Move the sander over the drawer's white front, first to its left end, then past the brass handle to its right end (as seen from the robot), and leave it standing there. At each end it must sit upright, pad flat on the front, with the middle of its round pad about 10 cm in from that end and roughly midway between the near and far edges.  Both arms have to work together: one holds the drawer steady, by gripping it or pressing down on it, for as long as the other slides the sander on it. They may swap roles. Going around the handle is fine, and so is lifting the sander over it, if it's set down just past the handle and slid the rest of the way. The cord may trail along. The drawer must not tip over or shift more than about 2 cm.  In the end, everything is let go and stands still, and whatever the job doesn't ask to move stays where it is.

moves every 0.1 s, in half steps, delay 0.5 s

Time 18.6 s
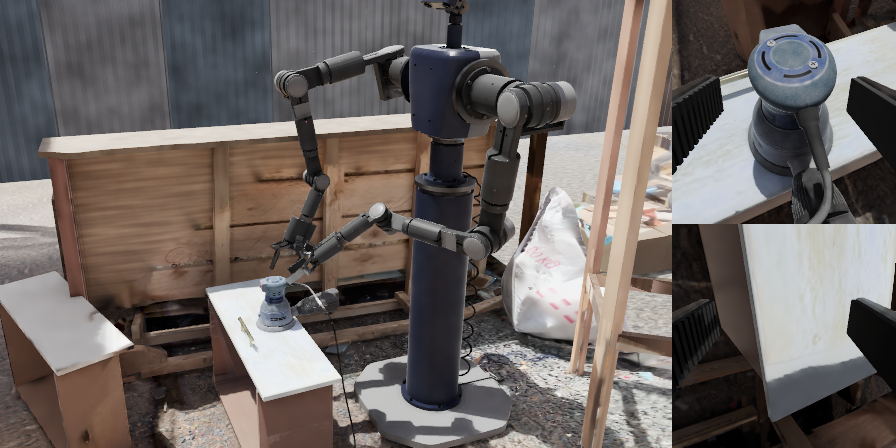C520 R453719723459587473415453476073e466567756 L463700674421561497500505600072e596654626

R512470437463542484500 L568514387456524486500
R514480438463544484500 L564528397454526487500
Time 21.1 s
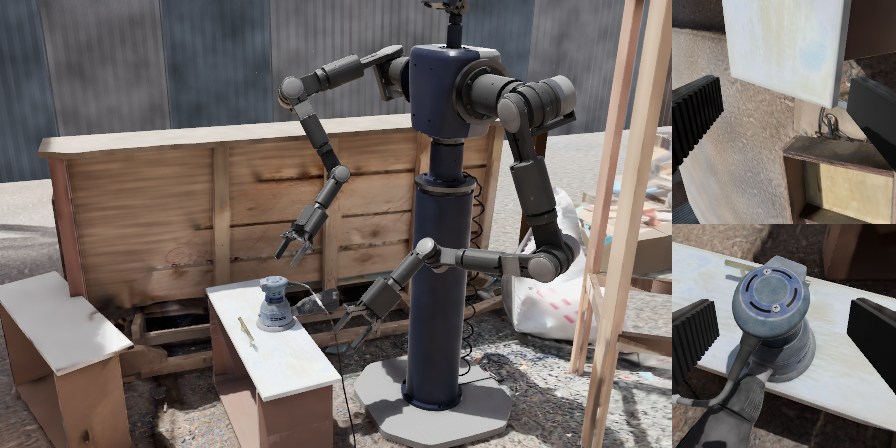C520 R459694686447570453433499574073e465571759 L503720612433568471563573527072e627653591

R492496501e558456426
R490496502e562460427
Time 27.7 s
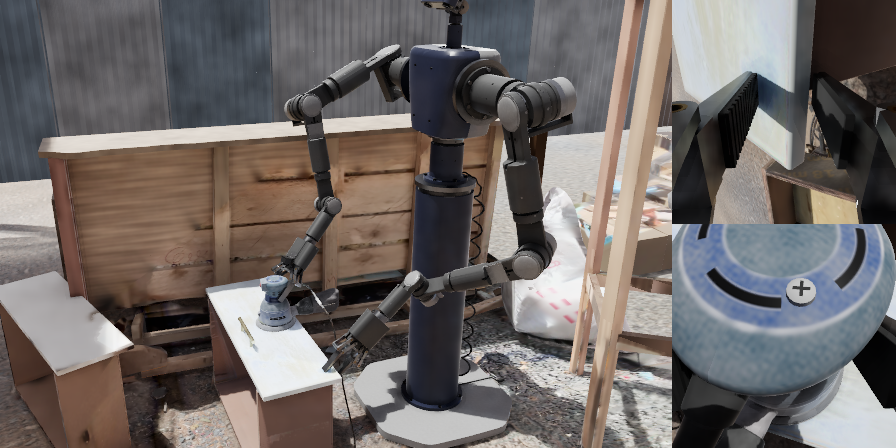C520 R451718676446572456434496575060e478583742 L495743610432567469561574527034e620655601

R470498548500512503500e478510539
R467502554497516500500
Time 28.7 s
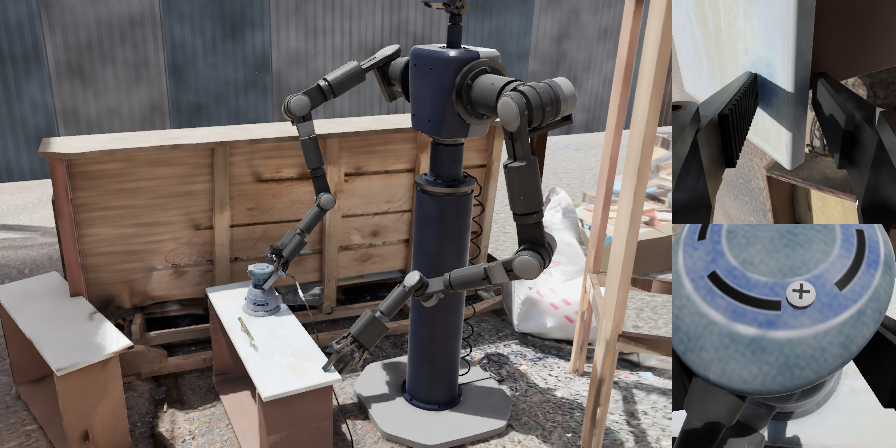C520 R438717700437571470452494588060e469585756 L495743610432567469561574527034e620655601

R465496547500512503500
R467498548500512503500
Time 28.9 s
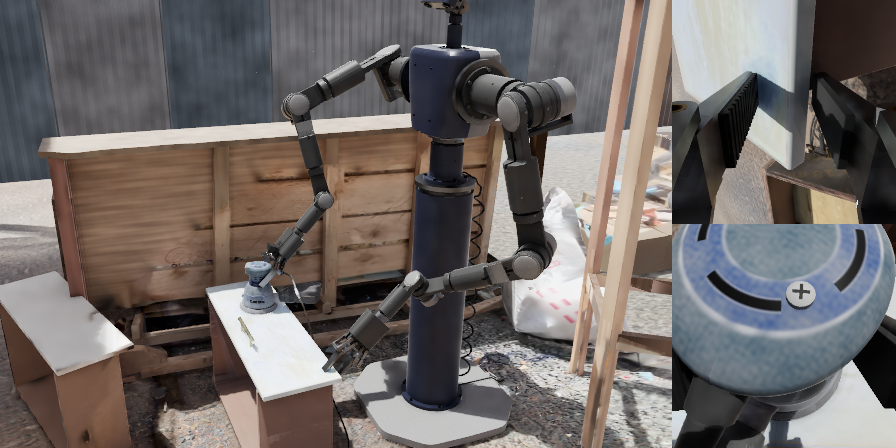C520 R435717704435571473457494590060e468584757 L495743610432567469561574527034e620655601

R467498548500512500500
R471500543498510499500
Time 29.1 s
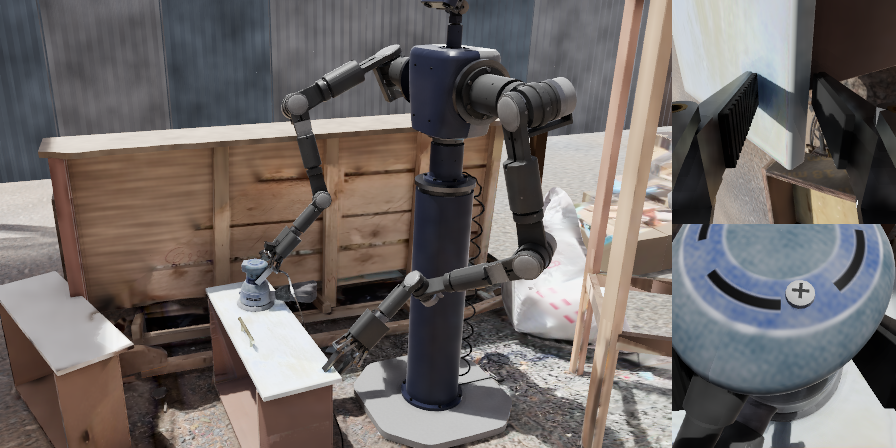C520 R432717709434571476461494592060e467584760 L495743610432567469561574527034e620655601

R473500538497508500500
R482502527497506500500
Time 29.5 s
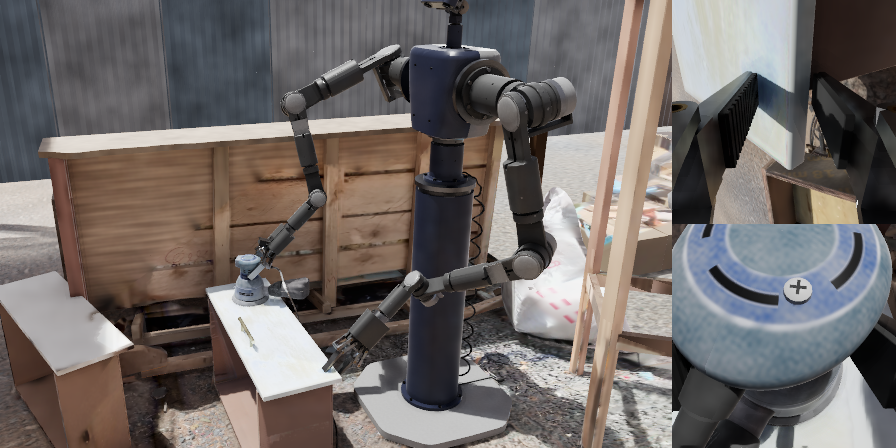C520 R425717718431571482469494595060e465584764 L495743610432567469561574527034e620655601

R494502508496502499500
R497500503
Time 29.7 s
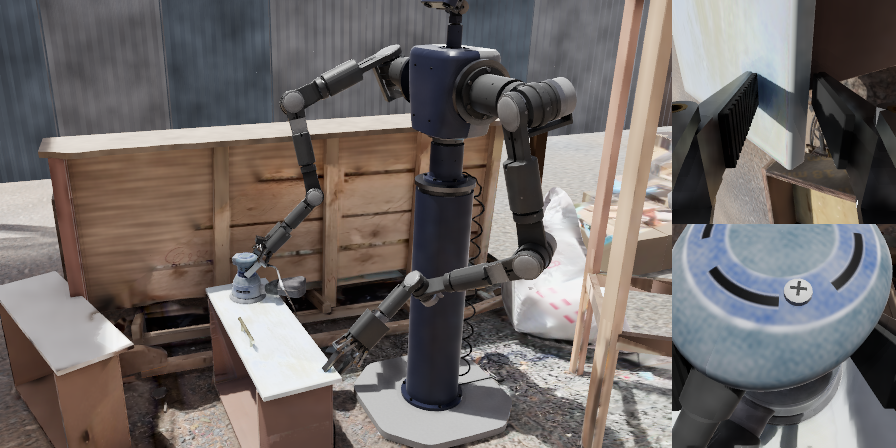C520 R422717722431571484473495596060e464584767 L495743610432567469561574527034e620655601

hold
R500500500500500500500
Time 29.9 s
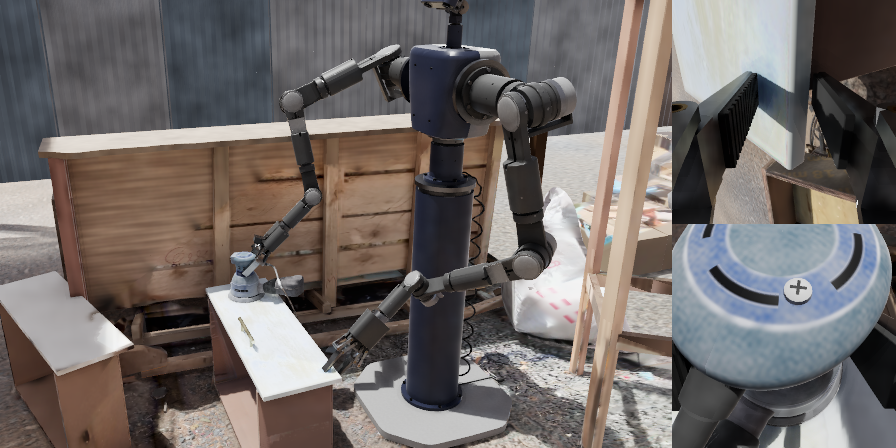C520 R421718724431571484474497597060e463584769 L495743610432567469561574527034e620655601

hold
hold
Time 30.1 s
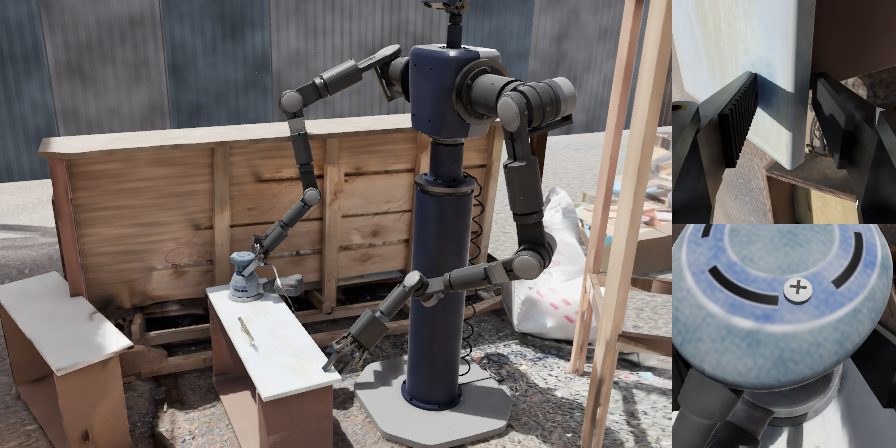C520 R421718725432571483474499597059e463584770 L495743610432567469561574527034e620655601

hold
R501498498500500500516 L501500498501500498540
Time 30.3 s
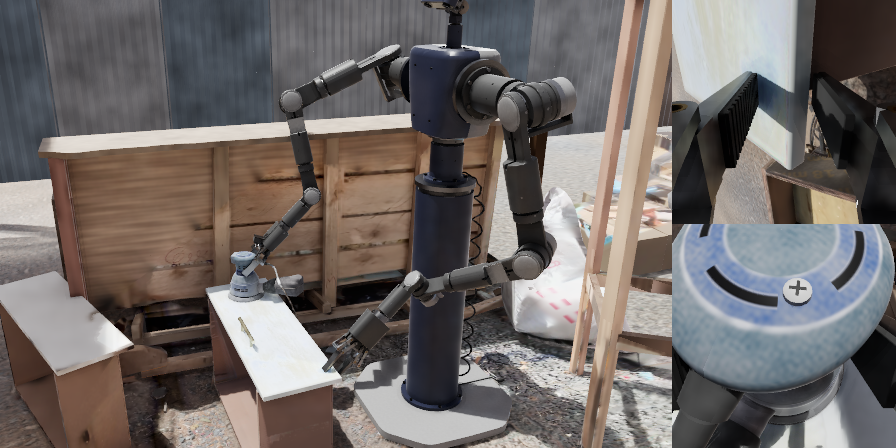C520 R421718725432571483475499597059e463584770 L495743610432567469561574527034e620655601

R501498498500500500516 L501500498501500498540
R498500499500500500514 L500500500500500500529
R500500500500500500505 L500500500500500500511
hold
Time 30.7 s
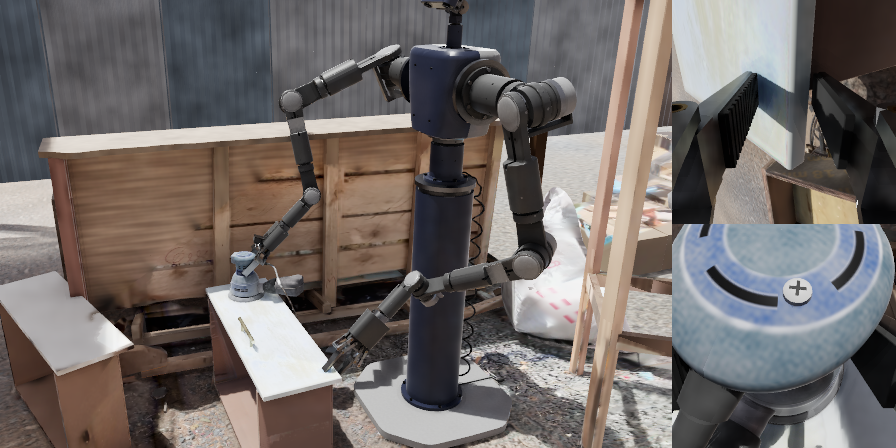C520 R421718725432571483475499597059e463584770 L495743610432567469561574527034e620655601

hold
hold
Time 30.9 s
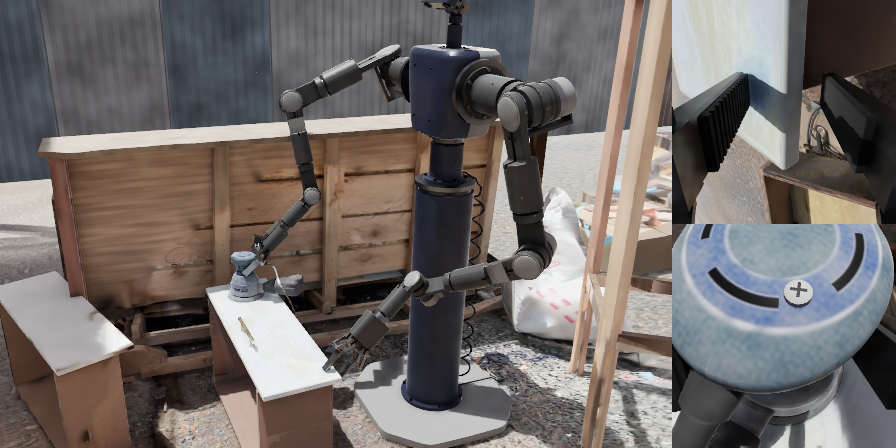C520 R421718725432571483475499597065e463584770 L496744610433568470562573528054e620655601

hold
R503498500 L502498501
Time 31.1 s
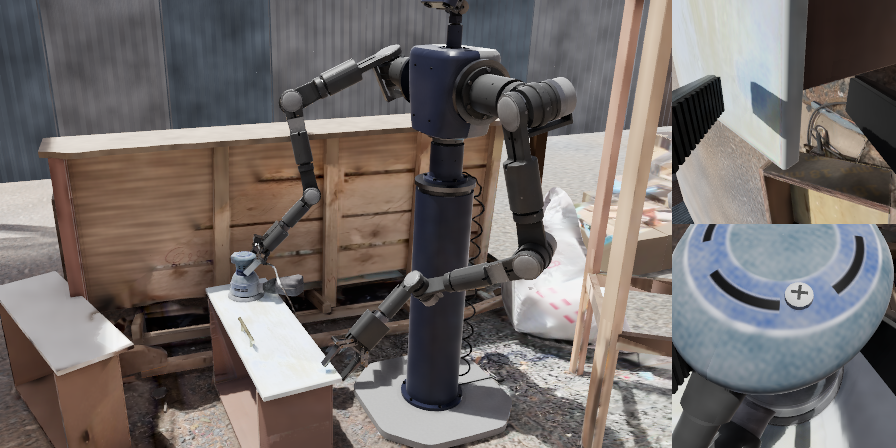C520 R421718725432571483475499597073e463584770 L496744610433568470562573528071e620655601

R512488502 L507492504
R517478504 L513486506
R523462507 L521470510
R532450509 L525458511
R538434508 L523442509
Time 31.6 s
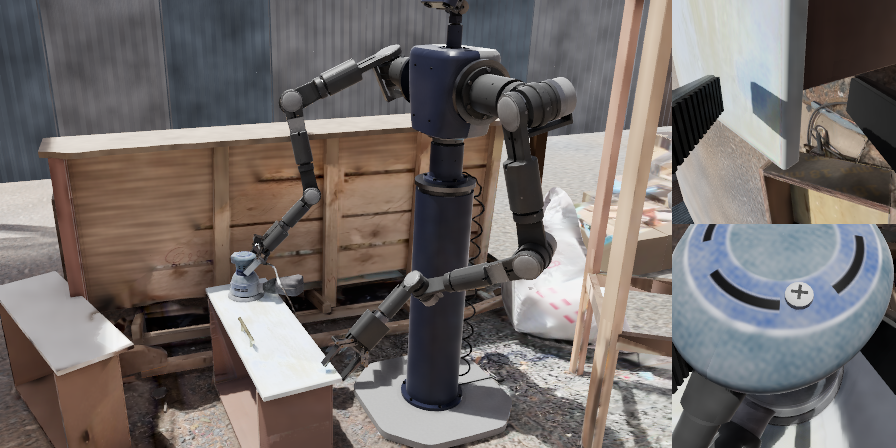C520 R421718725432571483475499597073e463583770 L496744610433568470562573528072e620655601

R538422508 L522430508
R526422506 L519430508
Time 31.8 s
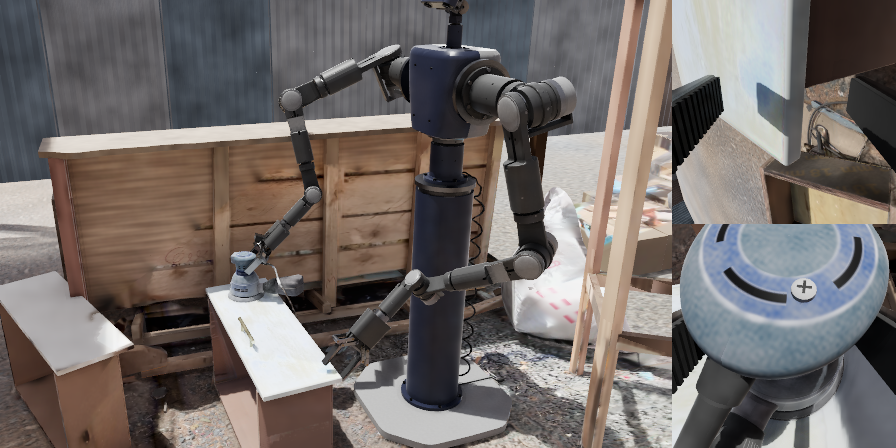C520 R423716725432571483474499597073e462582770 L497743610433568470562573528072e621655601

R519428506 L513436506
R510448503 L507456504e522498511
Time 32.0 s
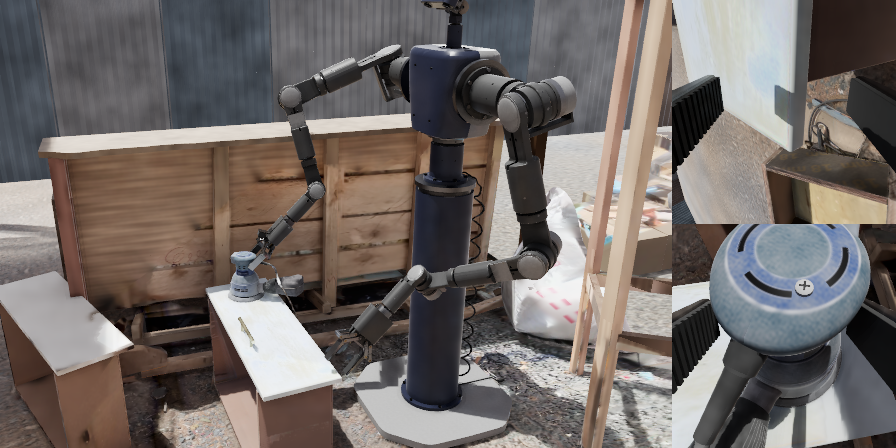C520 R426712726432571483475499597073e462579770 L499739611433568470562573528072e624655600

R504468501 L505476504e517500514
R504484501e502480491 L504490501
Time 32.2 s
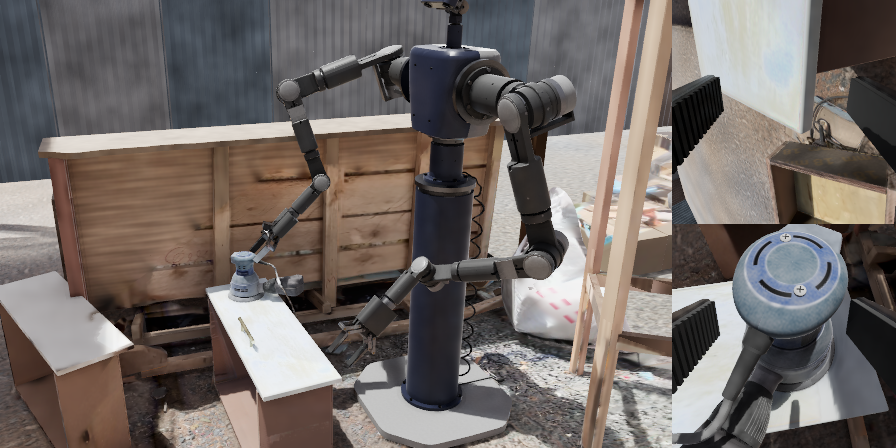C520 R430704726432571482474499597073e461573771 L501732612433568469562573528072e627655599

R503494500e503490490
R498498499
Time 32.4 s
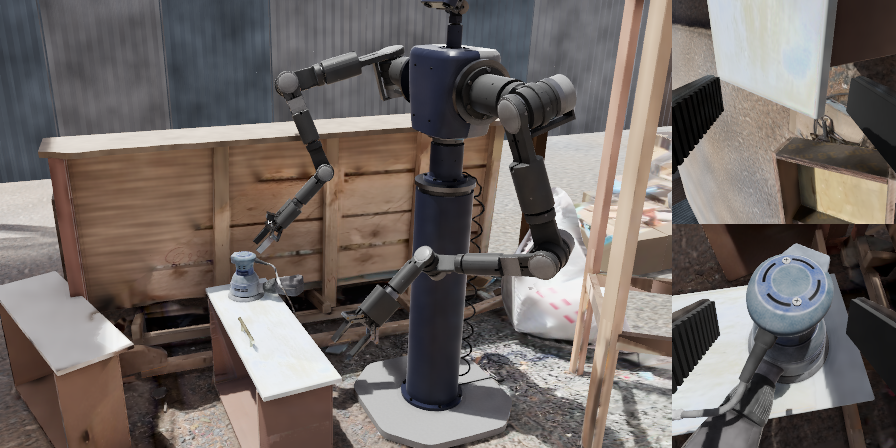C520 R433697727432571482474499597073e460567772 L503725613433568470562573528072e630654599

hold
hold
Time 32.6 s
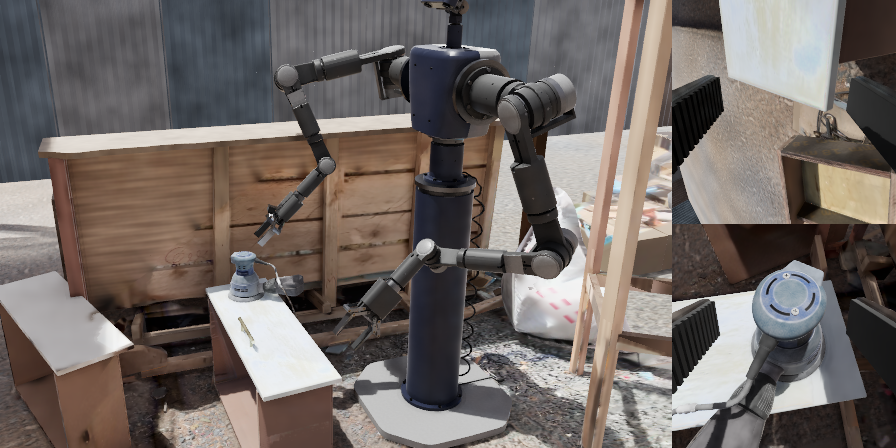C520 R434692727432571482474499597073e459563772 L504721613433568470562573527072e631654599

hold
hold
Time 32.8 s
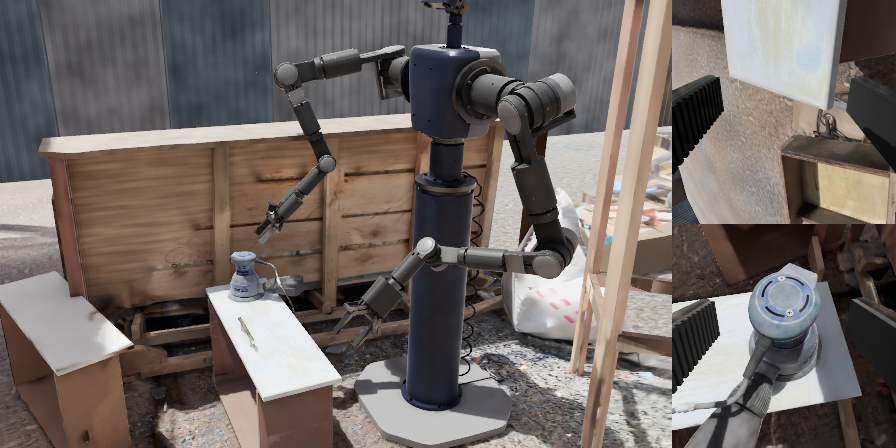C520 R434691728432571483475499597073e460562772 L504721613433568470562573527072e632654600

hold
hold
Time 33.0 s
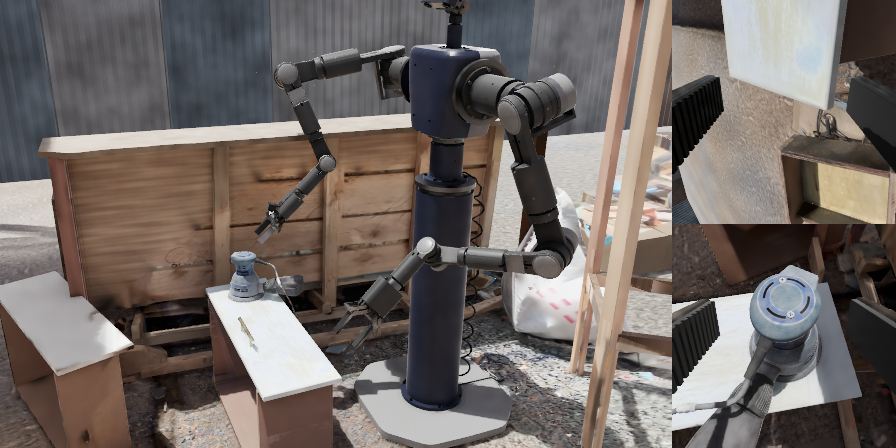C520 R434690728431571483474499597073e460561771 L504721613433568470562573527072e632654600

hold
hold
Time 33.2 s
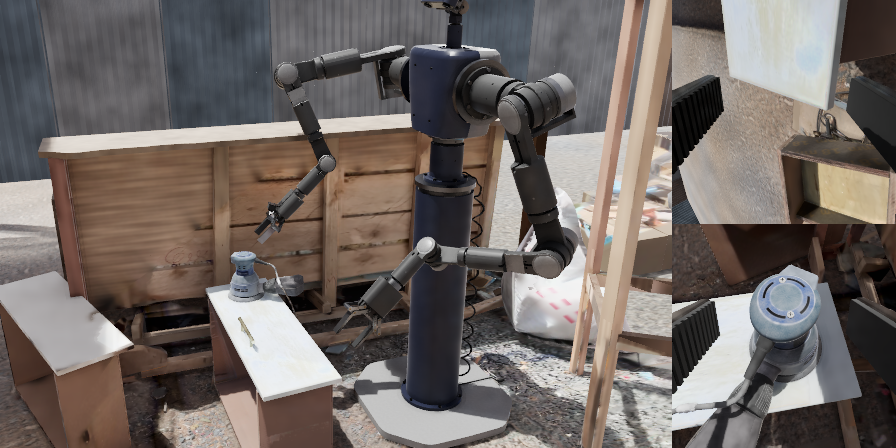C520 R434690728431571483474499597073e460561771 L504720613433568470562573527072e632654600

hold
hold
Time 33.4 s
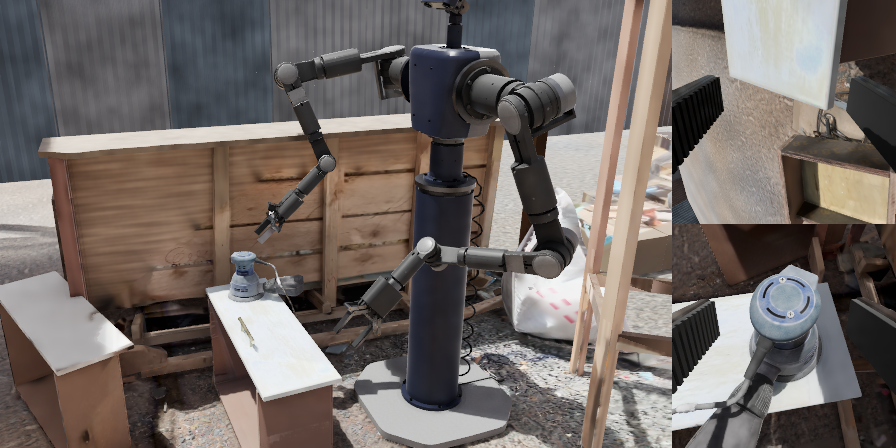C520 R434690728431571483474499597073e460561771 L504720613433568470562573527072e632654600

hold
hold
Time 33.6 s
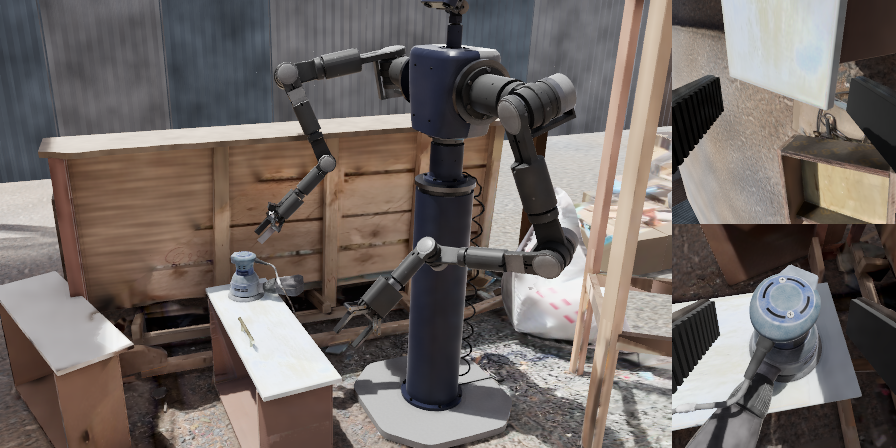C520 R434690728431571483474499597073e460561771 L504720613433568470562573527072e632654600

done
